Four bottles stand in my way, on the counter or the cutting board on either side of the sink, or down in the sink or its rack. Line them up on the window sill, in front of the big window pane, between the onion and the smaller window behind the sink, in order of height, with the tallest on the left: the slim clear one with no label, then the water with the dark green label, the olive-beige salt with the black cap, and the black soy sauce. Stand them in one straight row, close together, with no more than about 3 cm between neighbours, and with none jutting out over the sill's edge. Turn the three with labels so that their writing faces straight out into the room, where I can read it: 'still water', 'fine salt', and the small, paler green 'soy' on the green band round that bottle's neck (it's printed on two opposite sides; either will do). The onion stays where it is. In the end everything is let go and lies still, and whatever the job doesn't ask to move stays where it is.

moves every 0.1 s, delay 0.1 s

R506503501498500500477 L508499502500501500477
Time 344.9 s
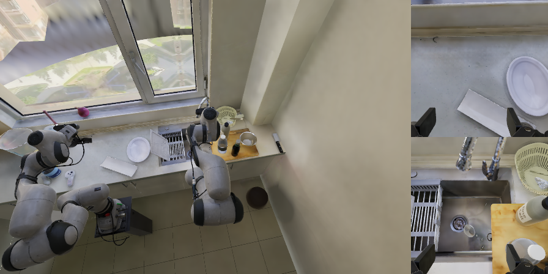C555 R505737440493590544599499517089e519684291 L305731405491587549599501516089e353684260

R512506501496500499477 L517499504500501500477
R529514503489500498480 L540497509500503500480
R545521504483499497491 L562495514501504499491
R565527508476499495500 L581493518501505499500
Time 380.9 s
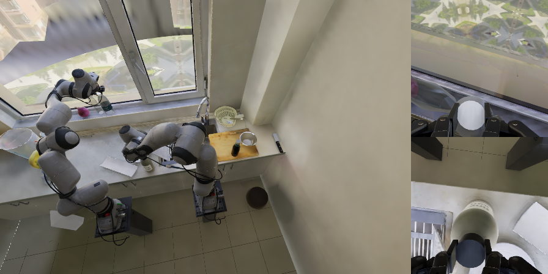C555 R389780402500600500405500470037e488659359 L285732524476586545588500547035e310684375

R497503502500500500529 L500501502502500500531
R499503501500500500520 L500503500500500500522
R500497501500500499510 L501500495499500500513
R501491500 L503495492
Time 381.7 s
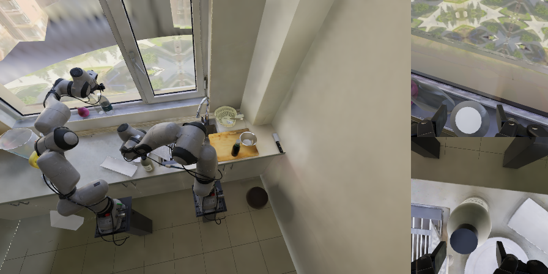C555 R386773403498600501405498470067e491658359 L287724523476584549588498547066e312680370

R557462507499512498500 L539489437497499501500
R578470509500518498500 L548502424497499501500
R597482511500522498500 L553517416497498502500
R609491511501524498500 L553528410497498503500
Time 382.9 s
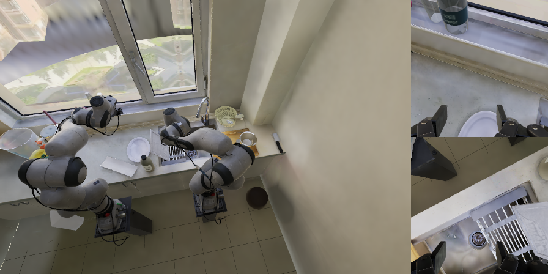C555 R463760419500600500406500534067e539666330 L338741462477587544588499548066e355659317

R602502505501525500500 L556516423503501502500
R601503506501526500500 L558517425503501501500
R599503506501526500500 L559517426503501501500
R598504506500525499500 L559518425
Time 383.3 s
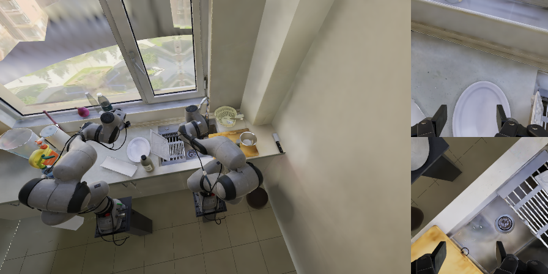C555 R490759424499600501416499555067e543673317 L352748443476586545588499548066e362664298

R597504507499524499500 L560519424
R597504508499524499500 L561519424
R597502510498524499500 L561519424
R598501511498523499500 L562519424
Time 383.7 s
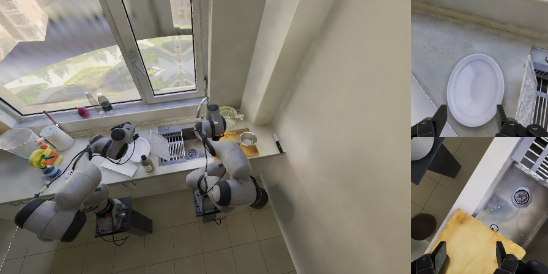C555 R519759427498600503434497575067e540677308 L370756421476586546588499548066e362673278

R599502513497523498500 L558518430
R600503516496523498500 L554516435
R594504517496522498500 L543511449
R589505517496520497500 L535507460
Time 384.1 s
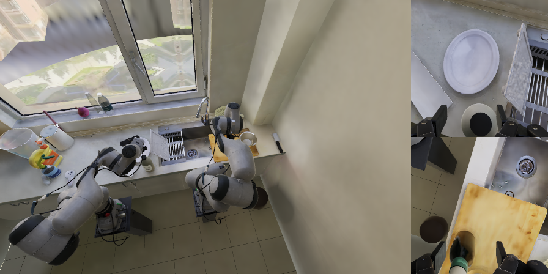C555 R551757431497600504458495591067e536674311 L387764400475585547588499548066e356682264

R571506514496515496500 L524503474
R554506511496511496500 L518501483
R533506506496506497500 L514499488e498505495
R518506504496503497500 L513499489e499504496
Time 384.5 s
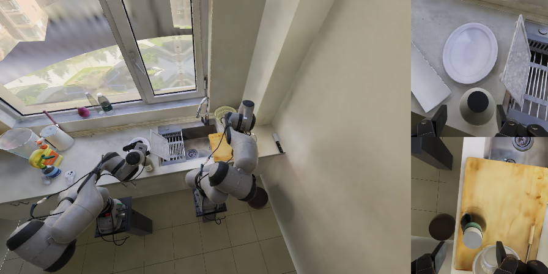C555 R568757435499600503472497596067e535669318 L389765396475584548587499549066e354684260

R508506502497501498500 L513498490498502500500
R503505502 L513498491498503501500
R502505502 L512497492499503501500
R501505502 L511497494499503500500
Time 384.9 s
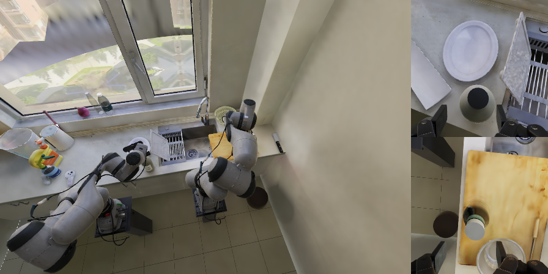C555 R570758435500600502472499596067e534667321 L390765395475584547587499549066e354685260

R501504502 L507497496
R501503501 L504498498
R501502500
R502501500
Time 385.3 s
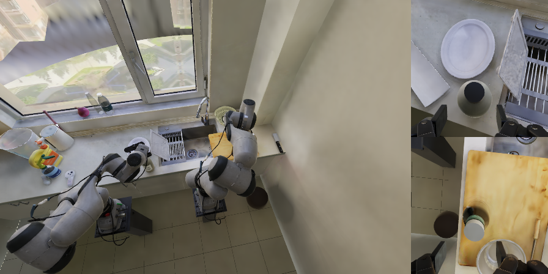C555 R570759435500600501472499596067e535667322 L393764394475585548588499547066e354686259

hold
hold
hold
hold
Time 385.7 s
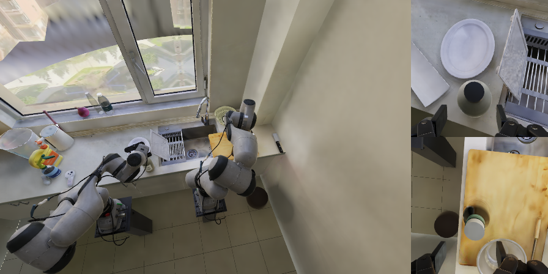C555 R571759435501600500472500596067e535667323 L393764394476585547588499547066e354686259

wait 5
R499508500 L497509504
R499517500 L494516508
R499528499 L491524513
R499535498 L491530518
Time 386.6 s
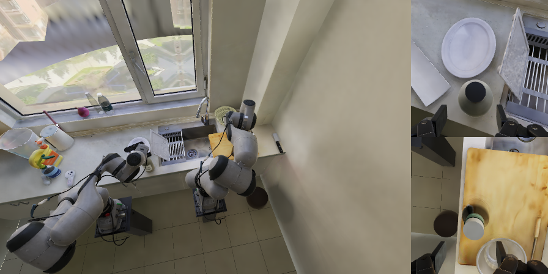C555 R571761436501600501472499596067e535667323 L392765394475585546588500547066e354685260

R499535498 L492531519
R499533498 L493530519
R499530498 L495527517
R499528498 L496525516
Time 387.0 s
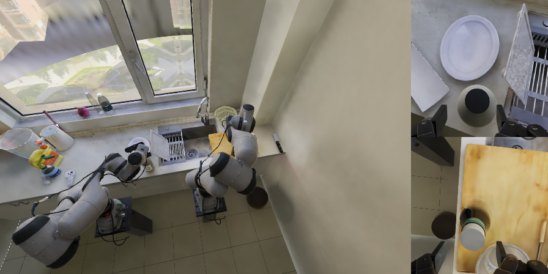C555 R571771436500600501472499596067e536666326 L388774399475585546588500548066e359681265

R499524498 L497522514
R499521498 L498519512
R499514498 L500514509
R499509498 L501509507
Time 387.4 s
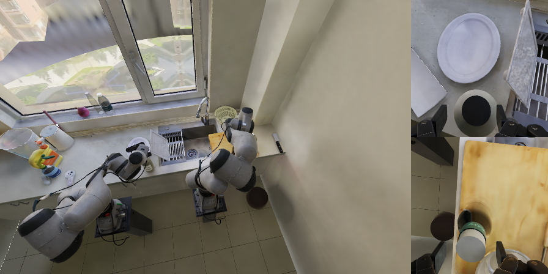C555 R571777436500600501472499596067e536665328 L387779401475585545588501548066e362679269

R499505498 L501506506
R499504498 L501504505
R499504498500500500460 L501503505502501500460e506503500
R499504498500500500460 L501503505502501500460
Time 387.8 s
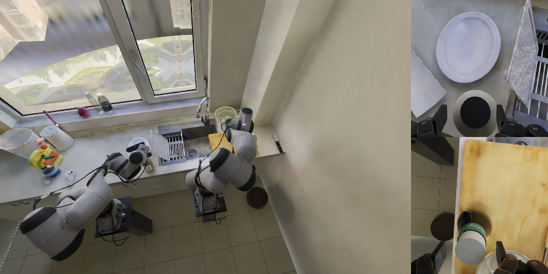C555 R571777436501600501472499596065e536665329 L387779401475586545588500548064e363678270

R500503498500500500460 L500503504502501500460
R500501499500500500460 L499501503502501500460
R501500499500500500460 L499500501501500500460
R501500499500500500464 L498500500500500500463
